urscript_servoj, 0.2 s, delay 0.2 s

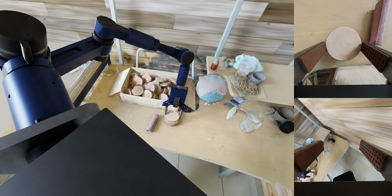R joints 85 -60 -144 85 122 47, 325 -510 480, 77 -1 -64, -35 -85 -40, 75. L joints 16 63 -54 65 -75 -56, 429 220 48, -31 -14 -94, -42 91 0, 74. Torso joints 149. Base. Head 42 50. Camera 8 42 720, 48 43 -77, 67 -75 0
servoj([1.4808, -1.0537, -2.5186, 1.4829, 2.1365, 0.8189]) # right
rq_move(0) # right
servoj([0.2809, 1.1069, -0.9342, 1.1349, -1.3092, -0.9782]) # left
rq_move(5) # left
set_torso([0.149])
set_base([0.000, 0.000, 0.0000])
set_head([0.7312, 0.8709])

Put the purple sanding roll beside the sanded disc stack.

servoj([0.2658, 1.0945, -0.9552, 1.1327, -1.3184, -0.9849]) # left
rq_move(0) # left
set_head([0.7301, 0.8713])
